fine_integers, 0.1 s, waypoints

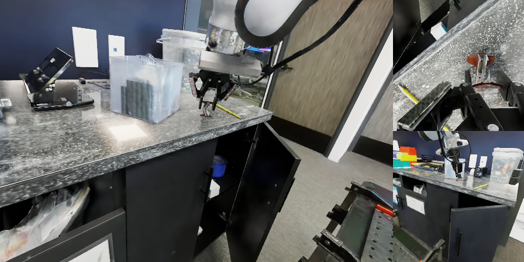R 735 111 52, 23 -15 -96, 56 83 1, 38. Camera 337 503 218, 67 -62 -42, -62 -77 14
73468,11082,5191,8370,27475,-1050,3762

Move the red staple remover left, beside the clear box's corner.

72880,11129,6716,8396,27681,-1139,45
